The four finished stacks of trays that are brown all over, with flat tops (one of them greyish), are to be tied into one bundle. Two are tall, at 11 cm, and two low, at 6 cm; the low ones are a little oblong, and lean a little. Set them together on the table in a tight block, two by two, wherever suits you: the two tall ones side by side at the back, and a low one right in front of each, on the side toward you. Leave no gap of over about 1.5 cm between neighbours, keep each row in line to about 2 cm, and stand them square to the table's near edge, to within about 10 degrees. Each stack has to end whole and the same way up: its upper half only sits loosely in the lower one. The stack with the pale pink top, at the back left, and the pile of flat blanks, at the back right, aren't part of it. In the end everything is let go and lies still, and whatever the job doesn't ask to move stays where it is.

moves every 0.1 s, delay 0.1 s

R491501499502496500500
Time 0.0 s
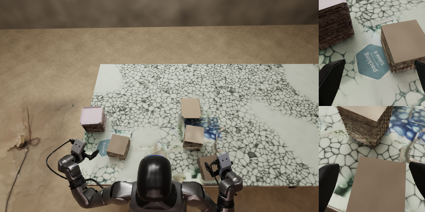C558 R568742320469559574593505536082e568739258 L415742335540558571589495454082e423732273

R481501498503491501500
R460502497506482502500
R443504495508474503500
R434505494508471504500e488494476
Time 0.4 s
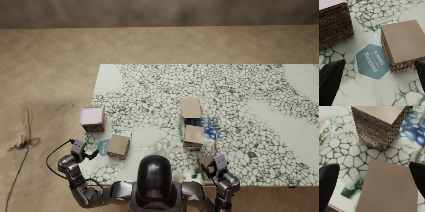C558 R558744319455554572587506550082e567738255 L415742335540558571589495454082e423732273

R432505494507470504500e502469465
R421503493506468509500
R414499495508468513500
R419499494506472514500
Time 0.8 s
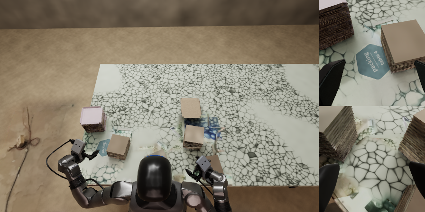C558 R534748316431550551561504579082e570728251 L415742335540558571589495454082e423732273

R427498494503478514500
R454498496501488511500
R476498495498495507500
R492498498498501505500
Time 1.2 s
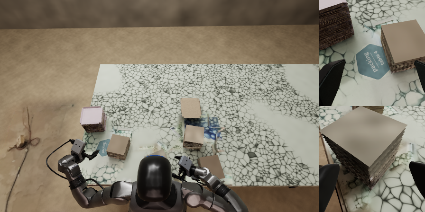C558 R516749315417542537543508590082e579717262 L415742335540558571589495454082e423732273

R496498499
R497497499
R498497499
R498497499
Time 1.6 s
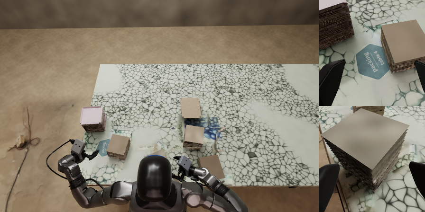C558 R515749315416541536544510589082e579718262 L415742335540558571589495454082e423732273

R498497499
R498498499
R498498499
R498498499
R498499498
R498499498
R498499498
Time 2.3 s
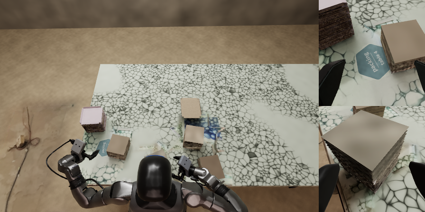C558 R515749315416540537544510589082e579719262 L415742335540558571589495454082e423732273

R498499499
R498499498
R498499498
R498499498
R498498498
R498499498
R498498498
R498498499
R498498499
R498499499
R498499498
R498499498
R498499498
R498509498500498500500
R499520497499497500500
R496538499498496499500
R498557505495497497500
R495558509493499496500
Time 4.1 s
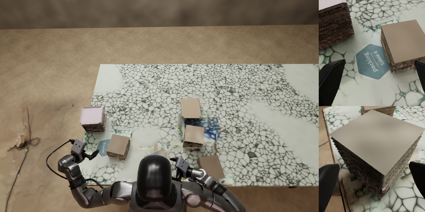C558 R510754314412536531536508593082e578725265 L415742335540558571589495454082e423732273

R492550508491501495500
R490536510492506494500
R490530513491511494500
R487528521490518493500
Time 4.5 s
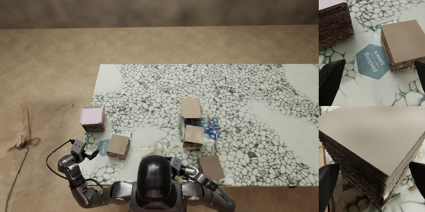C558 R502760317411534532537509593082e572738271 L415742335540558571589495454082e423732273

R482527528490523493500
R480528534491526493500
R478524536492526494500
R482525533493522494500e458524521
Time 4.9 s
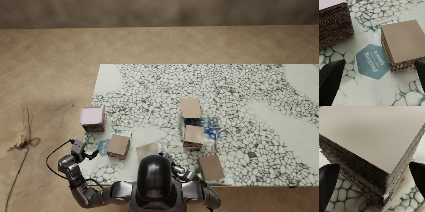C558 R492761328422535553560513579082e560750277 L415742335540558571589495454082e423732273

R487526530493519493500e463516518
R493526521493513493500
R497524515494509493500
R501523508495504494500
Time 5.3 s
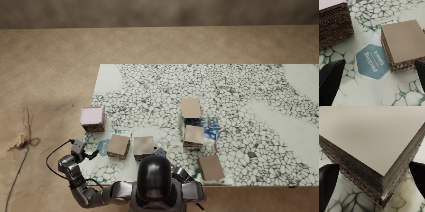C558 R486762335432536564572514568082e549755281 L415742335540558571589495454082e423732273

R503523504495503493500
R503522503495502494500
R504523502495502493500
R504523502495501493500
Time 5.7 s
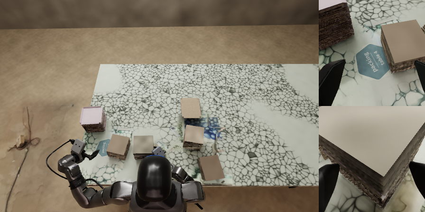C558 R486762336433536565573514567082e548756282 L415742335540558571589495454082e423732273

R504523502495501493500
R504520502495501494500
R504520501495501494500
R504520501495501494500
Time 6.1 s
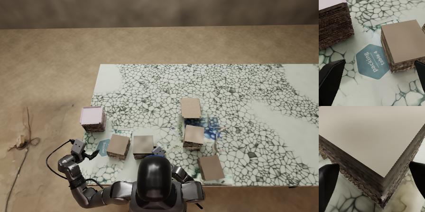C558 R486762336433537565573514567082e548756282 L415742335540558571589495454082e423732273

R504513497495501494500
R503505493495502494500
R505506491495501494500
R504509489496500496500
R501515492497499498500
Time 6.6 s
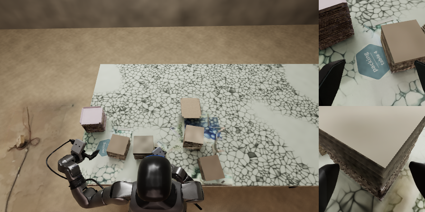C558 R488761334437541566575511565082e547756281 L415742335540558571589495454082e423732273

R500521495498500498500
R498521500
R497520502
R497516502497500498500
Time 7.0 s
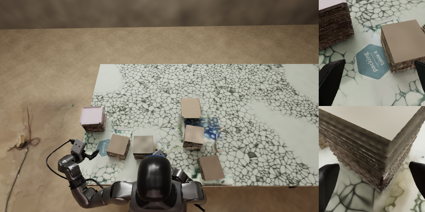C558 R488765333437541566575510565082e549756279 L415742335540558571589495454082e423732273

R499514501497500498500
R499511500497499498500
R499510500
R499511500497500498500
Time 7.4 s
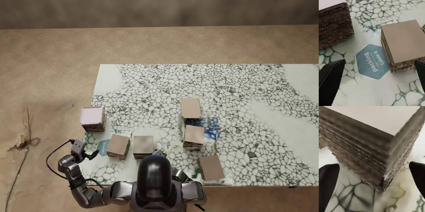C558 R488765333437541566575510566082e549756279 L415742335540558571589495454082e423732273

R500511500497500498500
R499508500
R499504500
R499502500
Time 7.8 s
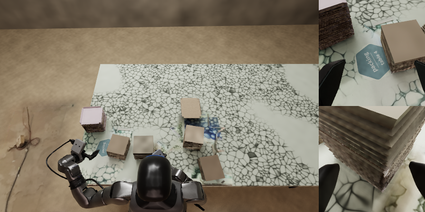C558 R488768333438544565575510565082e549756279 L415742335540558571589495454082e423732273

hold
hold
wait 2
R499500503500500501500
R500499507499499502500
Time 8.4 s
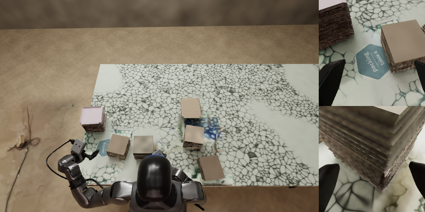C558 R488768333437544565575511565082e549756280 L415742335540558571589495454082e423732273

R498499511
R496500514498499502500
R495502522
R496502531
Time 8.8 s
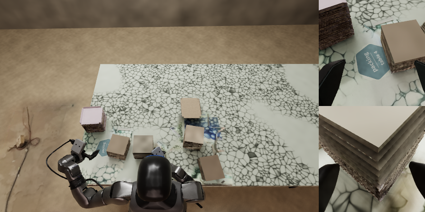C558 R485768338434542562572514568082e547755285 L415742335540558571589495454082e423732273

R496502541
R496504546499501499500
R496504549
R497504550500502499500
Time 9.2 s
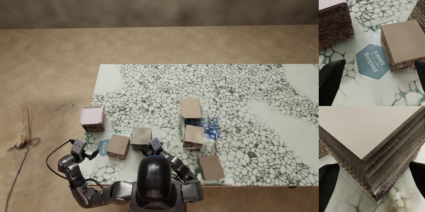C558 R482768353433543561572513568082e543753296 L415742335540558571589495454082e423732273

R498503544
R500503539501503499500
R503502528501503499500
R504501520
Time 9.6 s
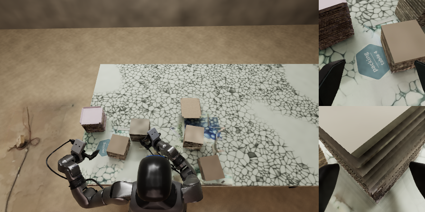C558 R479769365434543561572514568082e539750304 L415742335540558571589495454082e423732273

R504500512
R504498509
R505496507
R504496507
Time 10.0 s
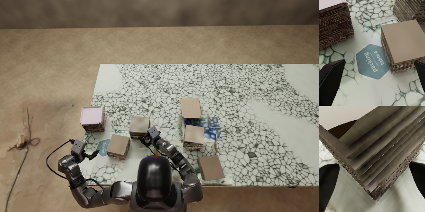C558 R479770366434543561572514568082e538749306 L415742335540558571589495454082e423732273

R504496506
R505496507
R504495505
R502496503
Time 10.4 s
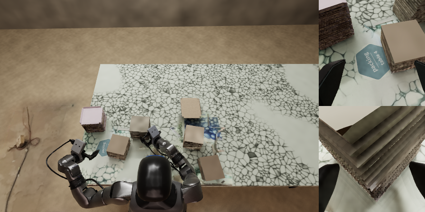C558 R480769367435543562573513567082e538748306 L415742335540558571589495454082e423732273

R500497502
R499497501
R499498500
hold
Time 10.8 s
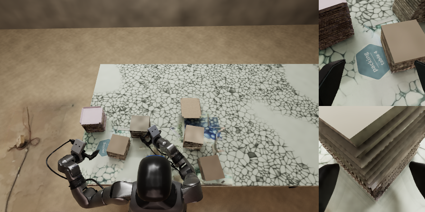C558 R480769368435543563573513567082e538748306 L415742335540558571589495454082e423732273

hold
hold
hold
R503499497
R507499495499498499500
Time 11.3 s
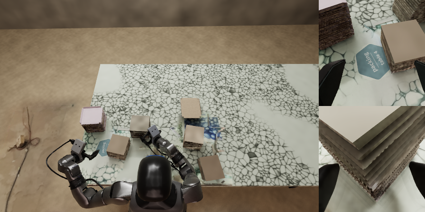C558 R480768368435542563573513567082e540748306 L415742335540558571589495454082e423732273

R525493486497492494491
R542489478494486489491
R555480472493482485495
R559475469492480484500
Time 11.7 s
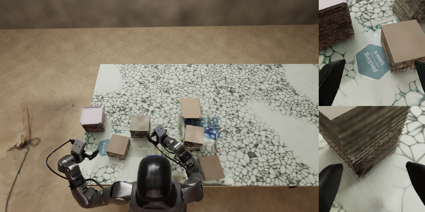C558 R495763364434552555566504575074e551742307 L415742335540558571589495454082e423732273

R563471472494480484500
R564472474495482485500
R565473479496484486500
R567473484498485487500
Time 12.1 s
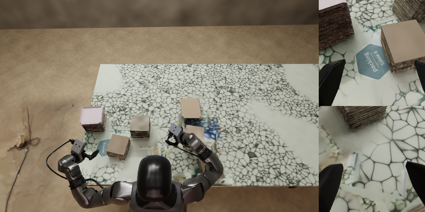C558 R520753356437569537547496588074e569727304 L415742335540558571589495454082e423732273

R571476489500487488500
R576480493502489488500e517473472
R579488496503491489500e511484476
R583490500506493488500
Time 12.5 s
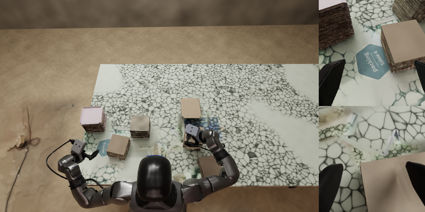C558 R544747351442577526530490595074e578715296 L415742335540558571589495454082e423732273

R575496501506495490500
R565502500505497492500
R544503500503500495500
R527503499502502497500
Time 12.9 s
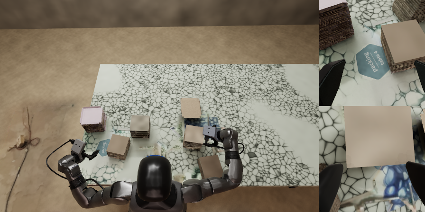C558 R566747352449582527522482596074e579713293 L415742335540558571589495454082e423732273

R513499500
R509498500500503500500
R508498500500504501500
R507498500500503501500
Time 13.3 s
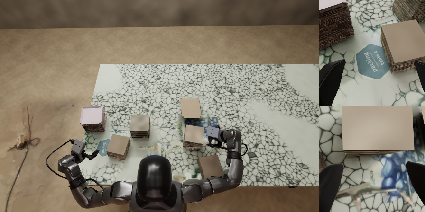C558 R567747352450582527520481596074e579714293 L415742335540558571589495454082e423732273

R507498500500503501500
R507498500500504501500
R505498500
R502499500
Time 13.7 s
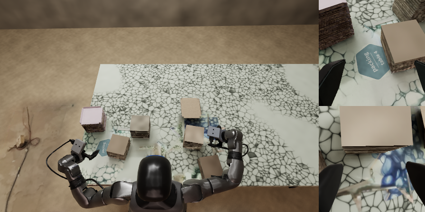C558 R569747352450582528523481596074e579714293 L415742335540558571589495454082e423732273

hold
hold
hold
hold
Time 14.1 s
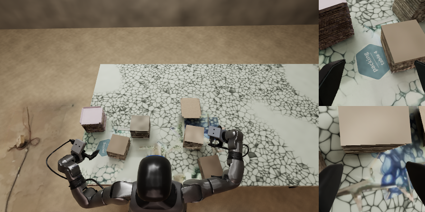C558 R569747352450582529524481595074e579714294 L415742335540558571589495454082e423732272

R501510501499499499500 L508511499499505503500
R501521503498498498500 L515521498498509505500
R501541505496497496500 L527543498498518509500
R500554507495496494500 L535557499499525512500e508512492
R493548507495496493500 L529551500500523510500e505507495
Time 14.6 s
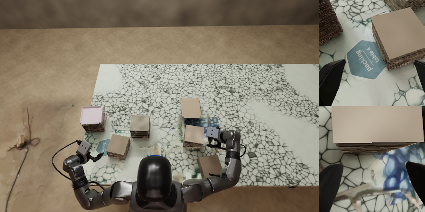C558 R568759354450583525521484596074e577719296 L422754335546564562580501440082e425735271

R489537506496497494500 L519537500501518506500
R483521503497501496500 L509518502502509502500
R479511502498504498500 L504508501501504501500
R473503499499512498500e506495490 L502503500
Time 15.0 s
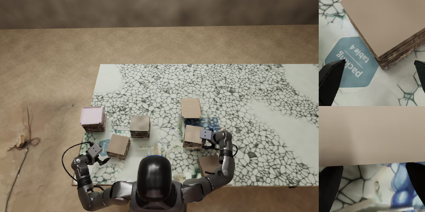C558 R563768355455586522521486597074e575723299 L427764335551566555570505428082e426736271

R469501498499518500500e506495489 Le496493497
R462501500498515501500 Le495492497
R458501507499510502500 L502499500
R456501513500504500500 L501499501
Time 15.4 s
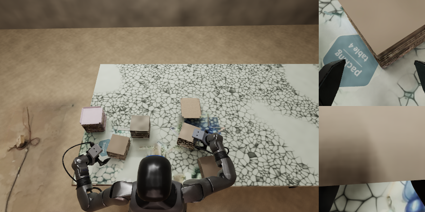C558 R553768356460587530539487591074e575723298 L427764334552566554569505428082e425735270

R455501516
R455501518
R457502519
R462502519500496498500
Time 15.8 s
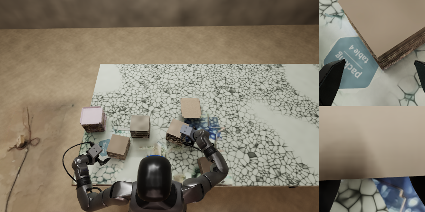C558 R536768362459586530540488591074e568726307 L427764335552566555569505428082e425735270

R467502519500493498500
R472501520500485498500 Le496493498
R474501520501478499500 Le496493498
R476501518501474499500
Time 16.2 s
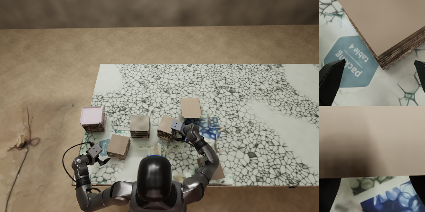C558 R525768369455586523528489595074e559726316 L427764334551567554569505428082e425734270

R475501515502473498500
R476501509501481498500
R478501505501489498500
R482500501501494498500
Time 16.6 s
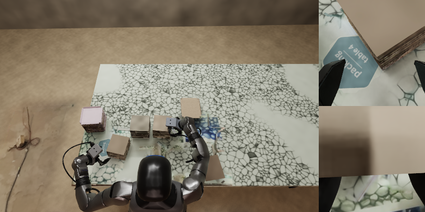C558 R518769373451586514508488599074e550724321 L427764335551566555569505428082e424733270

R483498501501496498500
R487497500501496499500
R490497500502497499500
R493496501502497499500
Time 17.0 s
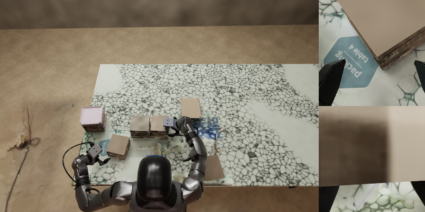C558 R515769373451586513506488599074e547724322 L427764335551566555569505428082e424733270

R493496501502497499500
R493497500501497499500
R493497500501497499500
R495497500501497499500
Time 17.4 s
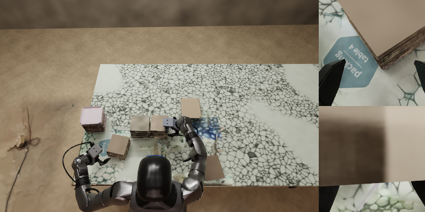C558 R514769373452586513506488599074e547724322 L427764335551566555569505428082e424733270

R496498500
R498499500
R499499500
hold
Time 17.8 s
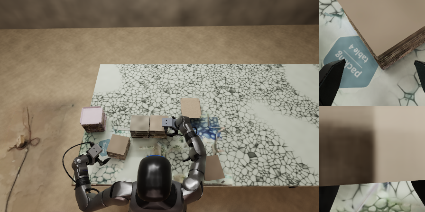C558 R514769373452587513504487599074e547723322 L427764335551566555569505428082e424733270

hold
R503499500 L502507501499503501500
R506499499 L505515502498507503500
R519496487499504506507 L509524504495513506500
R531494476497507511507 L512529505493517508500
